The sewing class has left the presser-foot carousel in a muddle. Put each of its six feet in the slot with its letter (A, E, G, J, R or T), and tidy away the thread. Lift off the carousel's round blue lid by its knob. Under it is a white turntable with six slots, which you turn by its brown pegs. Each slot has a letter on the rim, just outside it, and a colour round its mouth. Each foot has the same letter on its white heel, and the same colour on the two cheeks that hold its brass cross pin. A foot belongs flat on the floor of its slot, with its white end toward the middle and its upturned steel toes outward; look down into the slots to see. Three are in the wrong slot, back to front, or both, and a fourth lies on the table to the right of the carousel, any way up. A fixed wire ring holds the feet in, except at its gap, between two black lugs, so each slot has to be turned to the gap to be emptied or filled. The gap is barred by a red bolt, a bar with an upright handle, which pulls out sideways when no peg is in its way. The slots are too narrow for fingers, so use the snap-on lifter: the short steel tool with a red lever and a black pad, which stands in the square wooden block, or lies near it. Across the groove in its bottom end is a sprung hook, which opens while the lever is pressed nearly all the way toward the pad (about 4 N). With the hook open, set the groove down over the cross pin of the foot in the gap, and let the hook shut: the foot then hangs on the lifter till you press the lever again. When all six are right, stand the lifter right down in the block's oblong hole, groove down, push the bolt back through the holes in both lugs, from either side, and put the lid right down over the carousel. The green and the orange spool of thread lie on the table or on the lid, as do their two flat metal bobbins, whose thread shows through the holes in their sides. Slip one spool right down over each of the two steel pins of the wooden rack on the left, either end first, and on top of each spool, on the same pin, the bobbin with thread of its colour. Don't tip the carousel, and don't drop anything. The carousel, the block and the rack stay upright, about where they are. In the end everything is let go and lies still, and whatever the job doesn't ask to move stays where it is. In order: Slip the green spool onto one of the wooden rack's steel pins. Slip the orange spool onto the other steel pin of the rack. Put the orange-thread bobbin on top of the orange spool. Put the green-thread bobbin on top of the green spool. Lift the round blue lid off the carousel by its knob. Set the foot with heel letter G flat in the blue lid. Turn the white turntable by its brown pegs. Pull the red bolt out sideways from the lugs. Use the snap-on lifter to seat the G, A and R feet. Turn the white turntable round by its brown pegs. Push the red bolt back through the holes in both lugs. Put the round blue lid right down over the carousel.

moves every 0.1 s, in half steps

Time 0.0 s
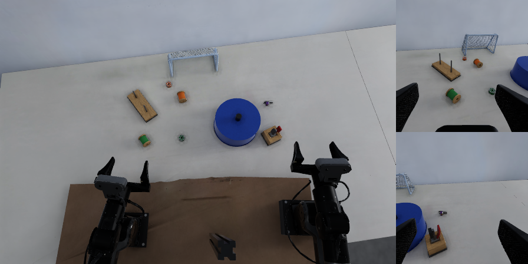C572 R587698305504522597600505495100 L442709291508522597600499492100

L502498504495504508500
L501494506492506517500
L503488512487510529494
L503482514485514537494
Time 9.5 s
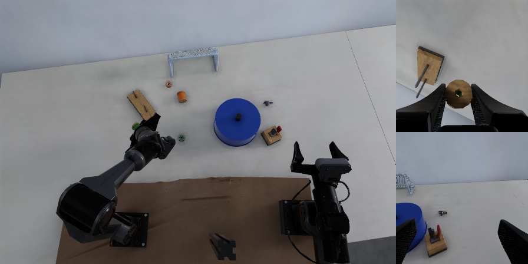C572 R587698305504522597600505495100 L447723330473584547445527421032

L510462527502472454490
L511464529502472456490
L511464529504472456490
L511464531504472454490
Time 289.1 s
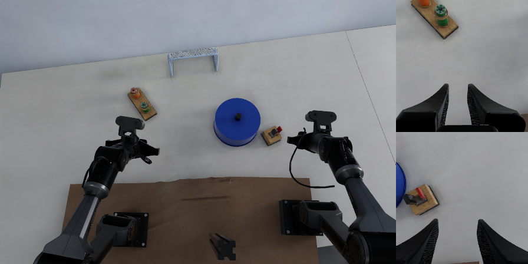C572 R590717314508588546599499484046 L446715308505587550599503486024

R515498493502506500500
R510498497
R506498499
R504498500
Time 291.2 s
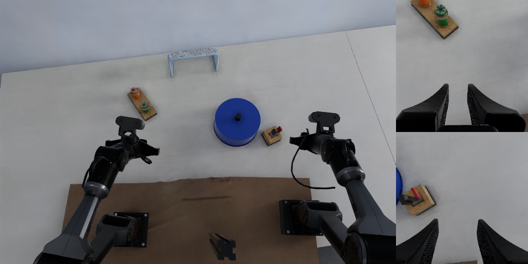C572 R591717313509588546598499482046 L446715308505587550599503486024

done
